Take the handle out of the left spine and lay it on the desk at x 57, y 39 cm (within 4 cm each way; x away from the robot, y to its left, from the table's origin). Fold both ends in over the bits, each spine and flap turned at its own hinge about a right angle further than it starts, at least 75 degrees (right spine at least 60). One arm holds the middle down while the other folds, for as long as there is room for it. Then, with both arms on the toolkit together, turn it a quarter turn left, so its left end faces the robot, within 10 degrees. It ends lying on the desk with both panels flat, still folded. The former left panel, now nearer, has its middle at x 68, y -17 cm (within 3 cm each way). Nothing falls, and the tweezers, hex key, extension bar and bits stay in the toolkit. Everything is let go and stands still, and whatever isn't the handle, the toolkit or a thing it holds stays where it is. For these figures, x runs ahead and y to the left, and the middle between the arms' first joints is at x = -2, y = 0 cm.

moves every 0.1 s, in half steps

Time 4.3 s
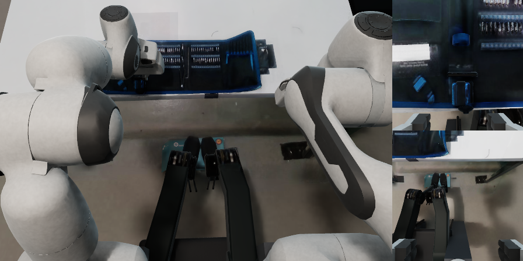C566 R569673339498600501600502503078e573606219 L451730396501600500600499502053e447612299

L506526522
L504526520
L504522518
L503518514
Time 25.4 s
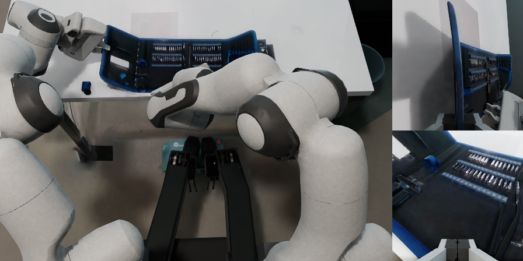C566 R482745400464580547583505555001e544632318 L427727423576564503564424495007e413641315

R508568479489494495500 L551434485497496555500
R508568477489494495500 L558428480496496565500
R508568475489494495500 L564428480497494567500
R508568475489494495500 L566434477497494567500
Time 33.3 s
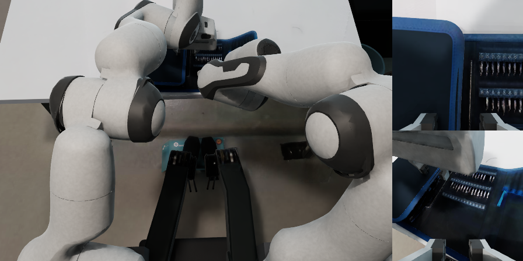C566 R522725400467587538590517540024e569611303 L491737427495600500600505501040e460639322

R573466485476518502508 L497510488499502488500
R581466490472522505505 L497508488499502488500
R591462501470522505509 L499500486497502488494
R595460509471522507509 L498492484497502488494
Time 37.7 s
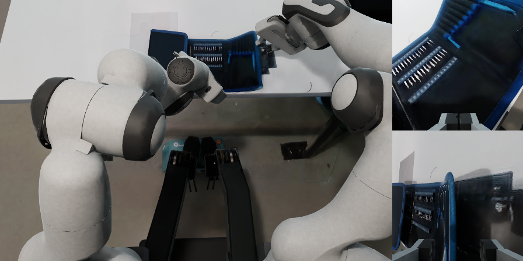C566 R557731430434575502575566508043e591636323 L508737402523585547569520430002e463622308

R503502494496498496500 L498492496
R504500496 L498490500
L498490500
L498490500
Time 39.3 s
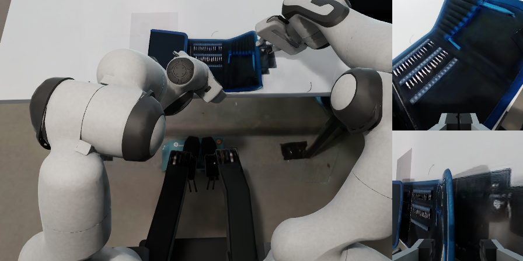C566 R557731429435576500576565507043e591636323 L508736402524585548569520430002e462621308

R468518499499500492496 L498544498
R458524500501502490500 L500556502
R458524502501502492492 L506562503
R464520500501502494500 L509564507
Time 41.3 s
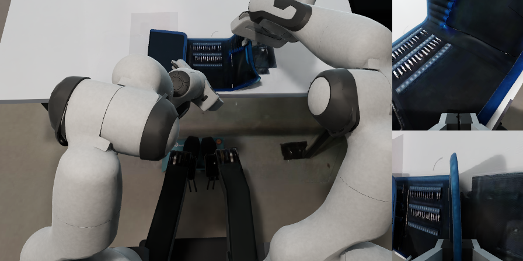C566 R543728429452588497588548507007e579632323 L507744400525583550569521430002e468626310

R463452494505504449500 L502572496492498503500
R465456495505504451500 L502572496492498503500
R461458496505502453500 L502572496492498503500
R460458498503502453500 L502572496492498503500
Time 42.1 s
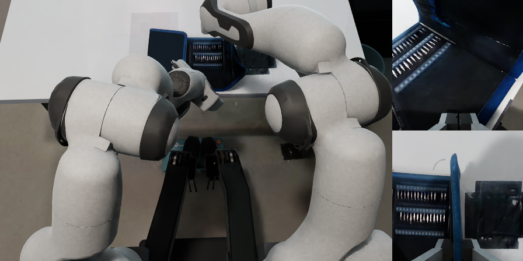C566 R529719428503600499600497506006e558629320 L507744400525583550569521430002e468626310

R481486510500502480500 L502572496492498503500
R483490514500502482500 L502572496492498503500
R483490516500500484500 L502572496492498503500
R487490515501500488500 L502572496492498503500
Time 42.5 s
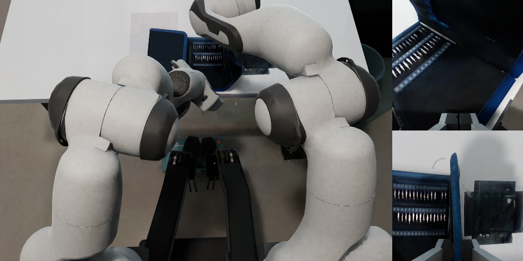C566 R526718428514599498599487506006e554631320 L507744400525583550569521430002e468626310

R487490513501500490500 L502572496492498503500
R485488512503500490500 L502572496492498503500
R483488510503500488500 L502572496492498503500
R487488509503500492500 L502572496492498503500
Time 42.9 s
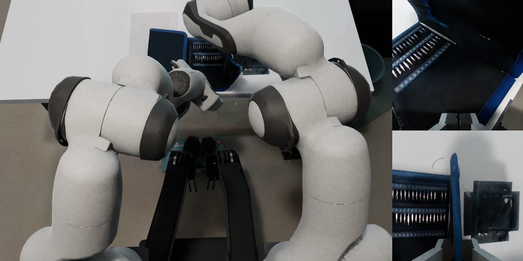C566 R525718429520598498598480506006e552632321 L507744400525583550569521430002e468626310

R491488511 L502572496492498503500
R493488511 L502572496492498503500
R495488511 L502572496492498503500
R497488510 L502572496492498503500
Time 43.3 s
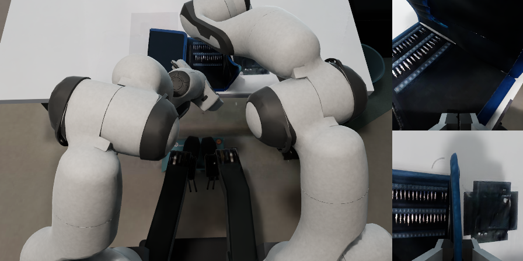C566 R524718429522598498598479506006e551633321 L507744400525583550569521430002e468626310

R497488510 L502572496492498503500
R497488510 L502572496492498503500
R497488510 L502572496492498503500
R491488511502500498500 L502572496492498503500
R487488509501500494500 L502572496492498503500
R483488510503500490500 L502572496492498503500
R481490510503500488500 L502572496492498503500
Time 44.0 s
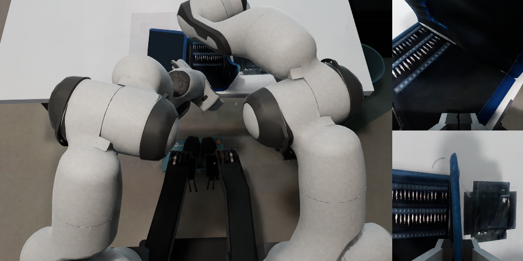C566 R523718429525597497597475506006e549634321 L507743400525583550569521430002e468626310

R485490510503500492500 L502574496492498503500
R491490509 L502574496492498503500
R495490509 L501574494492498503500
R499490508 L503574494492498503500
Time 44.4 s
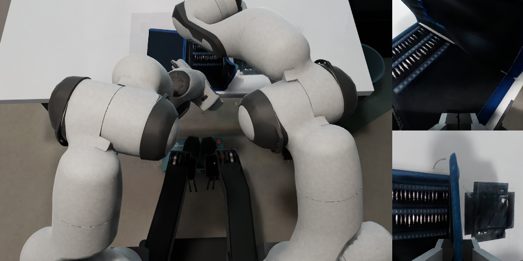C566 R521718429528596498596472506006e548636321 L507743400525583550569522430002e468626310

R499490508 L503574494492498503500
R499490508 L503574494492498503500
R501490508 L503574494492498503500
R501490508 L503574494492498503500
R501496508502500500533 L503572494492498503500
R501504508502500502533 L503572494492498503500
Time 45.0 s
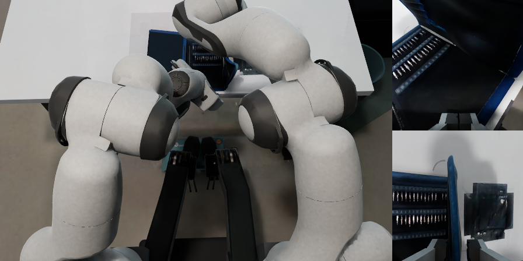C566 R521717430528596499596472505028e548636322 L507743400525583550569521430002e468626310

R489512507503502510522 L503572494492498503500
R478526502502504518500 L503572494492498503500
R466532499501504526500 L503564494492496503500
R455536494499504534500 L504556496492496503500
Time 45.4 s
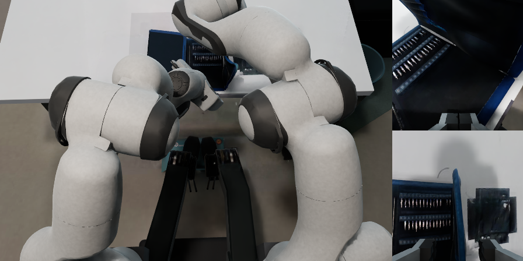C566 R519716432523597501597477503040e548636322 L507744400525583550569521430002e468626310

R451538491498502536500 L504526498492494503500
R453536489495500535500 L506498501492490503500
R465532487495500527500 L506492501492490503500
R454544486494498525500 L500480476492492503500
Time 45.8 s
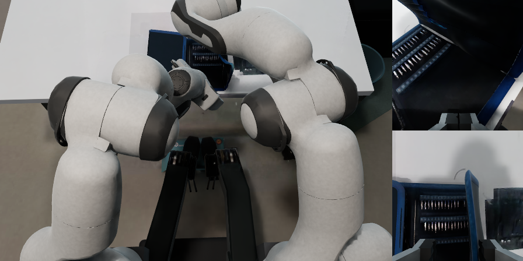C566 R513718432512599502599488501040e549637323 L507743400524583550569521431002e468625309

R440558486494498525500 L493468452494492501500
R438576486494496523500 L477464428494492501500
R443588488496498519500 L463464413494492501500
R457580492496498517500 L462468423496492500500
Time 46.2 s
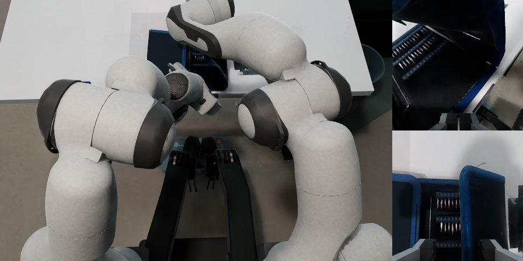C566 R505726431506600501600494503040e548640324 L504739392523584548569521431002e466619304

R467578495497500514500 L445466447494482501500
R474574497497500512500 L431464469492472503500
R478560496497502510500 L440470484492474503500
R481552496497502510500 L433472489487464507500
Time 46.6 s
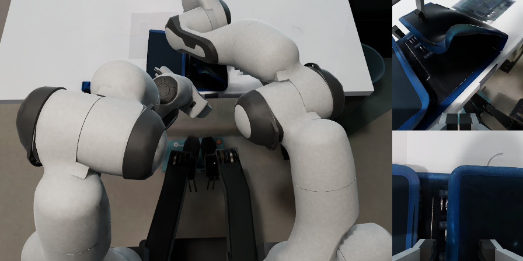C566 R503735430505600501600495504040e547644326 L494734388517586548575520437002e464613297

R483544496497502510500 L427472489483456508500
R486534497497502510500 L449480491486464505500
R487530495497502510500 L447478489486462501500
R487530495497502510500 L439478488486458501500
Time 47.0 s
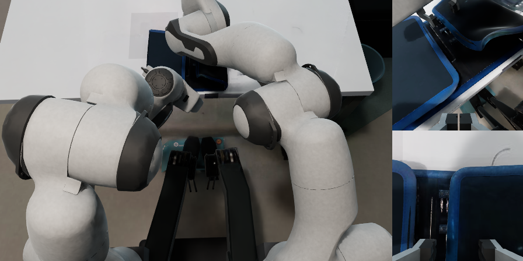C566 R503738430504600500600496504040e546646327 L483731387506589545584520449002e462609292

R489528495497502510500 L443482490486462501500
R489526495497502508500 L435480494488464497514
R489524495497502508500 L431478497489468493508
R490520497497502508500 L419478498489468489505
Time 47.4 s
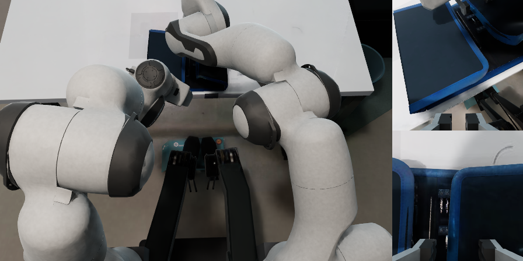C566 R503739430504600500600496504040e546646327 L474729387499591541590518461013e460607289

R490520497499502508500 L436480498489476491500
R489518495499502508500 L432480505489482489511
R489518495497502508500 L433478509491484487511
R489518495497502508500 L425478515490484485506
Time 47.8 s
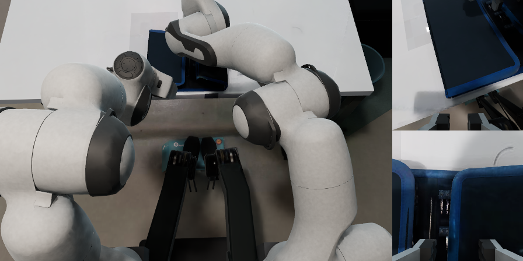C566 R503739431504600501600496503040e546647327 L462727387500593537595512471017e453606287

R489518493497502508500 L441482514491488489500
R491508493497498508494 L440484524491484487511
R493496493497492508494 L443484538488480485511
R495492490497492508500 L456486541490484485507
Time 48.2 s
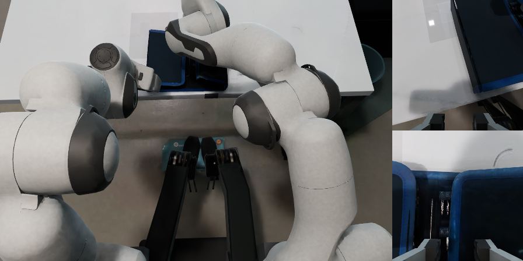C566 R503738431504600501600496503032e546647327 L450725389502594534598506479026e448605286

R499470486497478508489 L465490558489478487510
R504448480495466509494 L473498571487470489510
R505442469495460509491 L483504592485464491513
R508446459495458509500 L485514610483460494509
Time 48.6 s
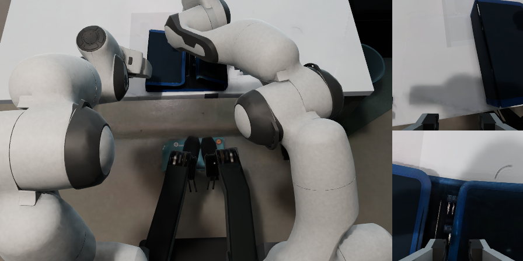C566 R502732432502600503599497517016e547644326 L443721396503596529600499493039e447606289

R509464453495464507495 L490522605486466497506
R510476435497462508500 L491526611486466501509
R508484423501460510496 L491528613486466503509
R508486423503462510500 L492524607486468503506
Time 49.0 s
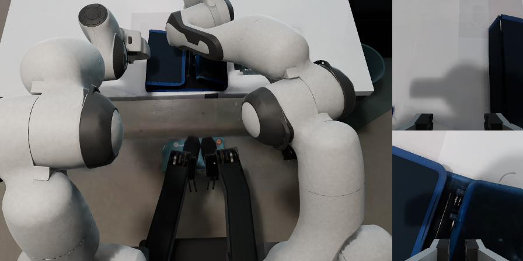C566 R502727428499600504594500533011e550637323 L440721408500597523600498509048e448611297

R511484406507456511495 L493520611488468503509
R512480394509450513500 L491520615488468503509
R513486408507460511500 L495520591492476505505
R516486400507460511500 L501520588494476505505
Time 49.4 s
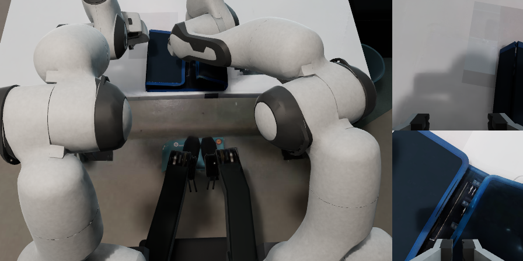C566 R501724420493599508586502551009e554628317 L439721420498598519597498522055e449618306

R516488396511454511500 L504522586494476503505
R513490390513448513500 L519522591494474501500
R515492386513446513500 L532524599496472496500
R510496393513446509495 L550530604497472494500
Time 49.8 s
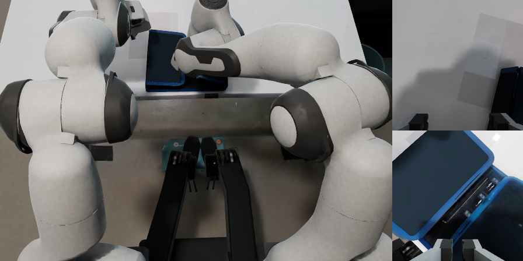C566 R501722410486598513571501570006e558620312 L440722430497598517594497533057e450625313

R504500401515446507495 L565536604497472490500
R504502421511460505500 L556536581497480492500
R491510429510460503500 L560536575499482490500
R479514432512456503500 L563536572499480488500
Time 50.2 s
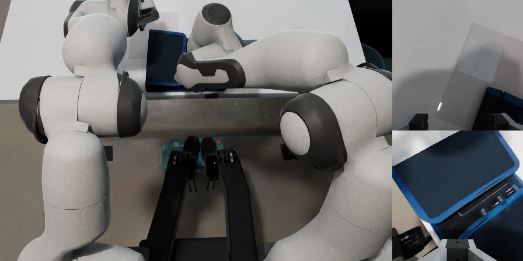C566 R498723402482597516554497584000e560616307 L446725440498599517591495541057e452634319

R463518433516450500500 L567532570501480486500
R455522432518446500500 L571532567501482486500
R449524435520444498500 L566532560501484486500
R450526439520448496500 L559530550499486488500
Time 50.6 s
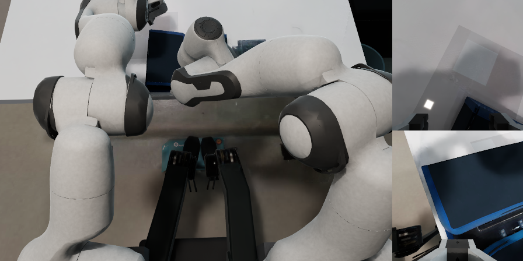C566 R490724396477595519532489594000e559616307 L453727447502598518588490546057e453641324

R463526449516460496500 L546526540499488490500
R466526457512464497500 L535522529497490492500
R472528465510468499500 L528518521497492492500
R475528470510472499500 L526516516497492494500
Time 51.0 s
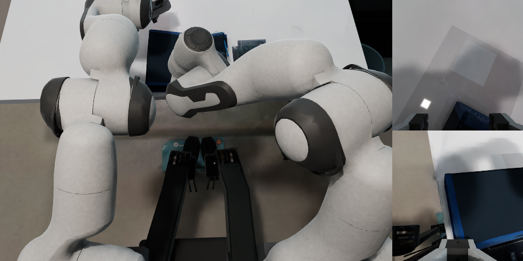C566 R483725392476595522517482597000e557616307 L456728450503598519587488548057e454645325

R479530472508474499500 L523516514497494494500
R481528472506478499500 L523516512497494494500
R489526475504482500500 L523518512497494494500
R490524479504484502500 L523518510497494494500
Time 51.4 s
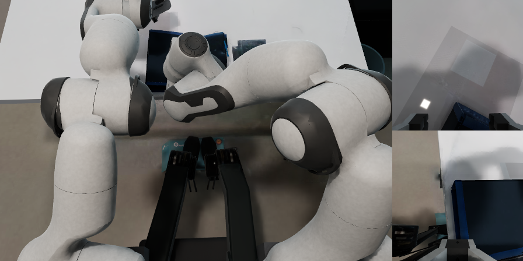C566 R480727390475594522509479597000e556617307 L456728450503598519587488548057e454645326

R490524481506484501500 L523518510497494494500
R488524479506482501500 L523518510497494494500
R488524479504484500500 L523516510497494494500
R494524480502486500500 L523516510497494494500
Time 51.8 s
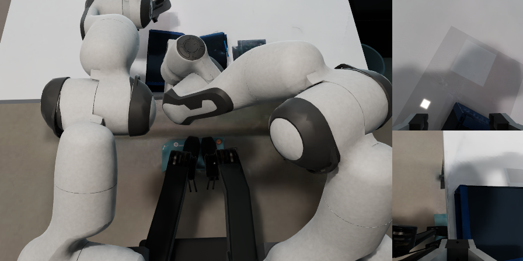C566 R478727389474594523505477597000e555617308 L456728450503598519587488548057e454646326

R498520482502490500500 L523516510497494494500
R501518486502492500500 L523518510497494494500
R503518488502492502500 L523518510497494494500
R503518488502492502500 L521516510498496496500
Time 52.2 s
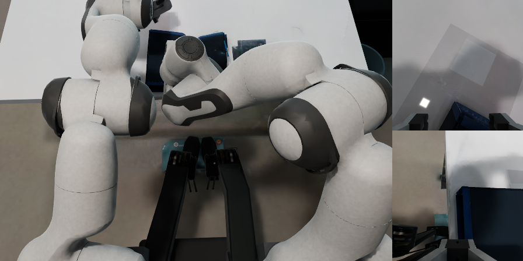C566 R477728389474594523504477597000e555618308 L457729450503598518586488549057e454646326

R503518488502492502500 L517510510500496496500
R505518487502492500500 L515508509
R505518487500494500500 L515506509
R505518487500494500500 L515506509
R503518486500494500500 L515506509
R503518486500494500500 L515506509
R503518486500494500500 L515506507
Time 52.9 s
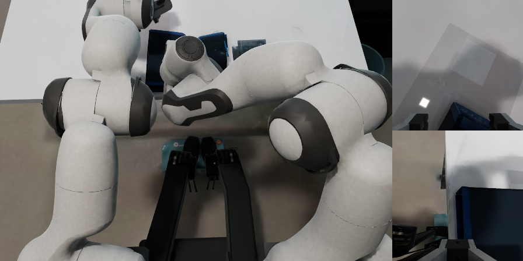C566 R477727389473594523503477597000e555618308 L457729451504598518586488550057e454647326

R503518486500494500500 L515506507
R505518485500494500500 L513506507
R505518487500494502500 L511506507
R505514489 L511506505
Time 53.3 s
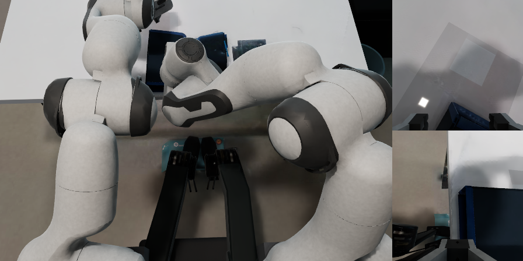C566 R477729388473594523502477597000e555618308 L458729451504598518586487550057e454647326

R503508492 L509506505
R505506493 L509504505
R505504493 L509504505
R505504493 L509504505
R505504493 L509506505
R505504493 L509506505
R505504493 L508506503
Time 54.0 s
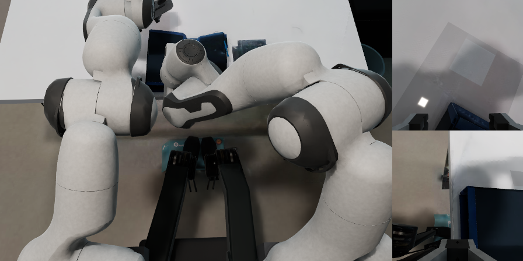C566 R477730388473593523501477597000e555618309 L458729451504598518585487550057e454648327

R506502495 L508504503
R506500497 L508502503
L506502503
L506502503
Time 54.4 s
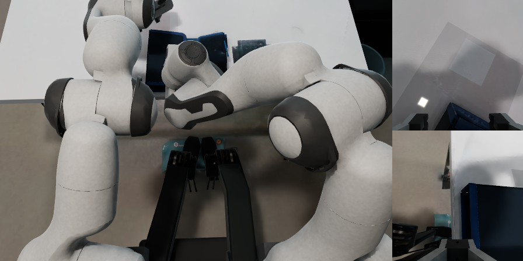C566 R478730388472593523501476597000e555618309 L458729451504598518585487550057e455648327

R498496498 L506502501
R498496498 L506504501
R498496498 L506504501
R498516496 L508516503
R500534496 L511530505
R500554496 L511546505
R500568498 L511556507
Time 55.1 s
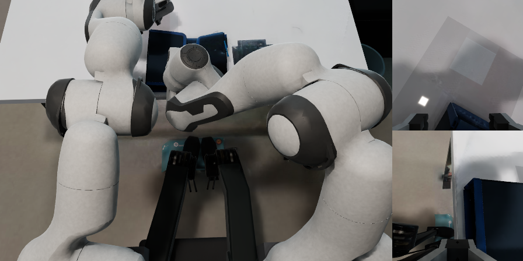C566 R479734387472593522501477597000e555620310 L459733451504598517585487551057e455649327

R494564503 L511554507
R492556505 L511548507
R489534515 L514532503
R488516523 L520516496
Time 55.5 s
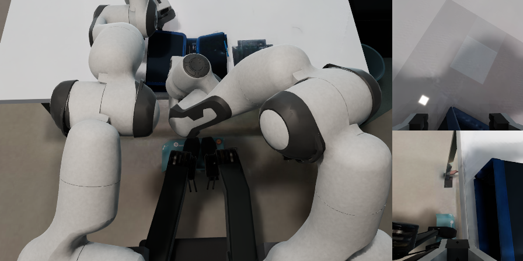C566 R480742386471593521501478597000e553623314 L460740450505599516585488551057e455653328

R487504533 L521506490
R488500537 L521502484
R490504539 L518502478
R494506537 L514500475
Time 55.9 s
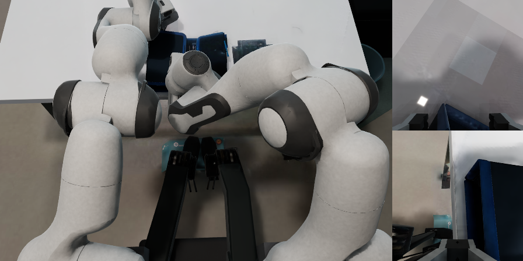C566 R479742390471593523502477597000e553625315 L462742450505598517585487550057e456653328

R507508531499494494500 L513496473500494498500
R521506526501490494500 L513492469500488498500
R541502526501482492500 L519492464498480498500
R559500526501474492500 L524492459496474498500
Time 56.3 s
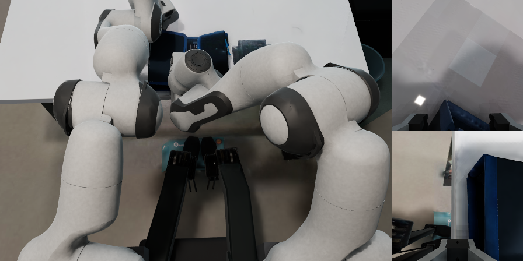C566 R482743391472594521495477597000e555625316 L463742449504598518582486556058e457652328

R579498528501466492500 L529492451494466499500
R591496529501462492500 L533492447494462499500
R567494528502472496500 L527492451494470499500
R565492528502470496500 L529492447494470499500
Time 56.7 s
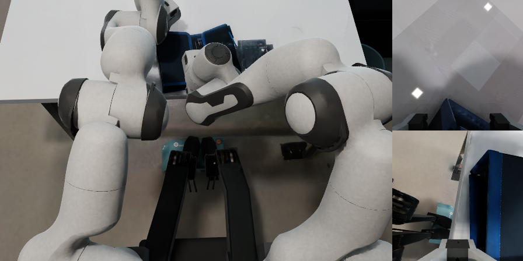C566 R496744392473595516477478595000e566625317 L467742447502598517570486570059e461650327

R565492528503466494500 L529492443494466499500
R551492527504470496500 L525492445494472499500
R559492530504468496500 L533492443494468497500
R566492534504464496500 L540492440494466497500
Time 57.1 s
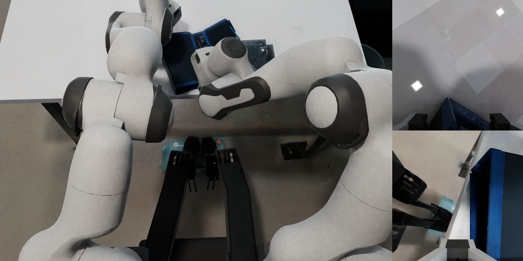C566 R507744394473596512461478589000e575625318 L469742443500599516557487581059e464648325

R557494533504468496500 L540492442496468496500
R562494538504466496500 L546492439496466496500
R564494540504464496500 L550492439495464494500
R552494539504466496500 L547492443496468496500
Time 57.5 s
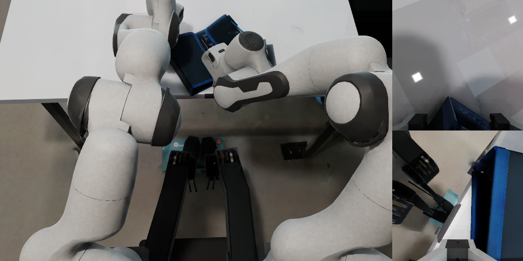C566 R519744397475596509445478581000e583625317 L474742439498599514542488590059e468645323

R555492547504466496500 L550492441495466494500
R555494551506462495500 L556492440495464494500
R545494550504466498500 L553492443495466494500
R547494554504466498500 L559492442495466494500
